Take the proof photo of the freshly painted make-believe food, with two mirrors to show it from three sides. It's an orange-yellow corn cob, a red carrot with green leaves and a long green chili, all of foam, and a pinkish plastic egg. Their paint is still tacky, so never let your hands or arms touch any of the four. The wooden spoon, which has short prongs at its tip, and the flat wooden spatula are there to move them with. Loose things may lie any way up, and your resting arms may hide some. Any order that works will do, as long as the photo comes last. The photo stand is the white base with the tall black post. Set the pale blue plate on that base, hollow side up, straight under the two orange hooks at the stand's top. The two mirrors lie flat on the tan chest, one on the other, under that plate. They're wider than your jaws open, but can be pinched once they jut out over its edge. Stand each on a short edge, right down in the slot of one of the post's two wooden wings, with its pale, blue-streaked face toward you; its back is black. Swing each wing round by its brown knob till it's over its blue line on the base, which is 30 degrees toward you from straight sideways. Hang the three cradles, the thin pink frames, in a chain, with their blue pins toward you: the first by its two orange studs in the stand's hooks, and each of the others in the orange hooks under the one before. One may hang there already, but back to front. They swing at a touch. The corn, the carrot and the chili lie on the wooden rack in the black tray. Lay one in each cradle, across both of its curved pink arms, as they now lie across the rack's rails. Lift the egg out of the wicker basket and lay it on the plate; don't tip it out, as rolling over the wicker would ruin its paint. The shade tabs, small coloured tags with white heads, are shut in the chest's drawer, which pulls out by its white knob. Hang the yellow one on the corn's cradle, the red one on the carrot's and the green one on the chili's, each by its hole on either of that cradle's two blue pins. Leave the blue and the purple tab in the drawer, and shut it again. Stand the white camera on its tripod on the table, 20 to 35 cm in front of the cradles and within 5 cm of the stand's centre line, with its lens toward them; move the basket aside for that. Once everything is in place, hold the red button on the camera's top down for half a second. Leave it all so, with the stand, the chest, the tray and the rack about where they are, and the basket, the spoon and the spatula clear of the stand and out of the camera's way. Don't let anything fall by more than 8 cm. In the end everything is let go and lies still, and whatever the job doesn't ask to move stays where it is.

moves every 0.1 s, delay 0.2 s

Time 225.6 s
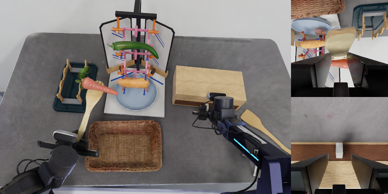C562 R574702344505579562400500508039 L453668306512553584401498516022

L528488493502491500490
L528488494503491500490
L529488495504491501490
L529488496504492501490
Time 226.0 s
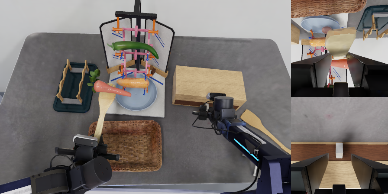C562 R574702344505579562400500508039 L469665302507555583400499509022

L529487497504492501490
L528487498504492501490
L527487499505493502490
L522489499505494502490
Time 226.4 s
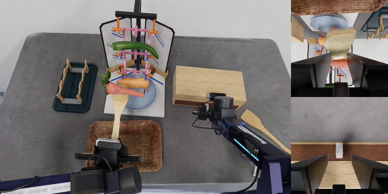C562 R574702344505579562400500508039 L484662299501556583400500501022

L517488500505495502490
L511490501505496503490
L507491502505497503490
L501492503505498503490
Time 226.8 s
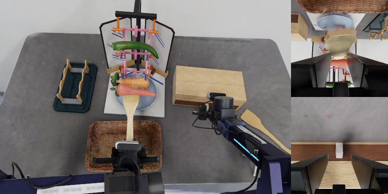C562 R574702344505579562400500508039 L494660298497556583400501496022

L497492504505499503490
L495493504505500504490
L495494504505500504490
L496494504505500503490
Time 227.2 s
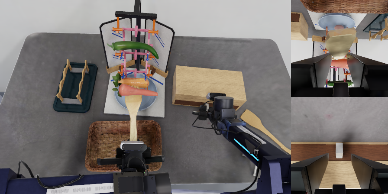C562 R574702344505579562400500508039 L495660297496556583400501495022

L496494504505500503490
L496495503504500503490
L497497501502500502490
L499499501
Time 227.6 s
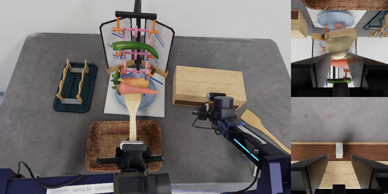C562 R574702344505579562400500508039 L494659298495553584400500495022

hold
hold
L500500506
L500500511
L501500517501500500490
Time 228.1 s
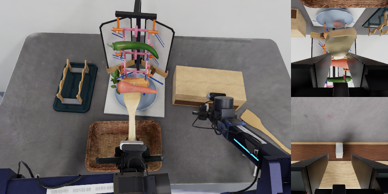C562 R574702344505579562400500508039 L494659299495552585400498495022

L501500521
L502500523
L502500523501501500490
L503501521
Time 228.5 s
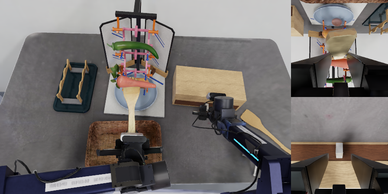C562 R574702344505579562400500508039 L493659305494551586400498494022

L504501521
L504502518
L504503516
L505504514498502498490
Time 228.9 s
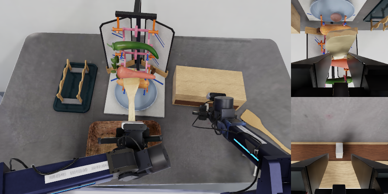C562 R574702344505579562400500508039 L493658314493549587400497493022

L505504514499502498490
L506505513498502498490
L506505513498502498490
L506505511497502498490
